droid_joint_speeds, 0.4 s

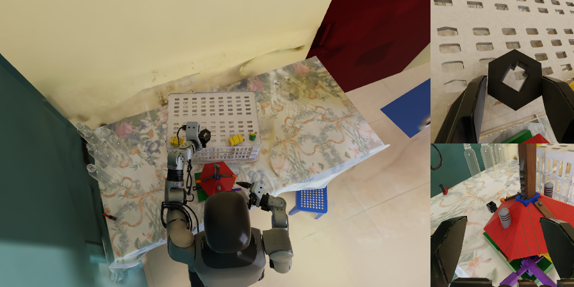R joints 1 -9 -9 -33 9 30 70, 212 -53 178, 44 88 -18, 85 -47 -22, 64. L joints -73 23 -3 28 -51 66 10, 450 61 211, 69 -42 -59, -28 -91 32, 46. Camera -43 47 1163, 43 -3 -90, -6 -100 0

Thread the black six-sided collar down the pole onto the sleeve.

[0.19, 0.06, 0.25, -0.05, -0.26, -0.42, -0.09, 0.22, 0.29, 0.13, 0.12, -0.32, -0.18, 0.03, -0.23, 1.00]
